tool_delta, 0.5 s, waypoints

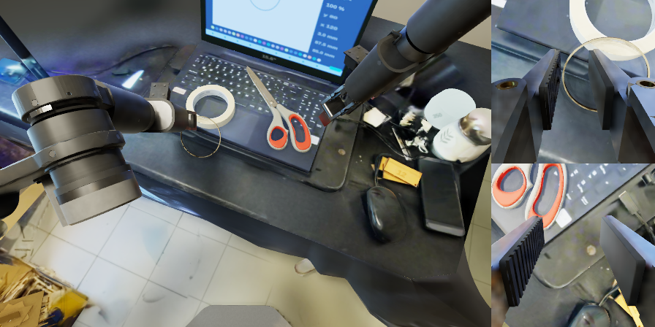R 159 414 283, -12 97 21, 87 1 49, 42. L -129 468 296, 4 87 49, 100 -3 -4, 21. Camera 546, 0 91 41, 100 0 0

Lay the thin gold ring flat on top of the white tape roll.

R500500500500500500501 L485485503491515544501
